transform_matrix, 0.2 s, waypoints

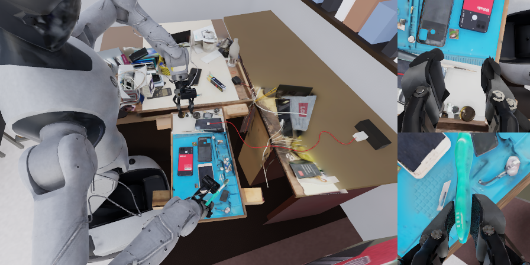R 343 -323 65, 47 25 -85, 54 -84 5, 17. L 363 88 189, -4 -63 -78, -100 5 0, 37. Camera 244 -528 927, 16 54 -83, 96 -28 0
right matrix: 0.699 0.538 0.472 0.343 0.481 -0.841 0.247 -0.323 0.529 0.054 -0.847 0.065; gripper: 0.017
left matrix: -0.037 -0.999 -0.036 0.363 -0.775 0.051 -0.630 0.088 0.631 0.004 -0.776 0.189; gripper: 0.037

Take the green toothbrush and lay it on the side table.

right matrix: 0.697 0.539 0.473 0.344 0.483 -0.840 0.247 -0.323 0.531 0.056 -0.846 0.067; gripper: 0.000
left matrix: -0.037 -0.999 -0.036 0.363 -0.776 0.051 -0.629 0.088 0.630 0.004 -0.776 0.189; gripper: 0.038
